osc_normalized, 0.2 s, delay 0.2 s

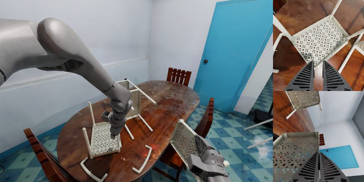R 455 -309 249, 98 -16 -12, 8 -22 97, 2. L 566 160 130, 28 22 -94, 91 -38 18, 28. Base. Camera 44 24 729, 89 -1 -45, 0 -100 1

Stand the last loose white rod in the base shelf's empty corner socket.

[0.000, 0.000, 0.000, 0.000, 0.000, 0.000, 1.00, 0.195, -0.026, -0.099, 0.153, 0.011, -0.418, 0.52, 0.000, 0.000, 0.000]
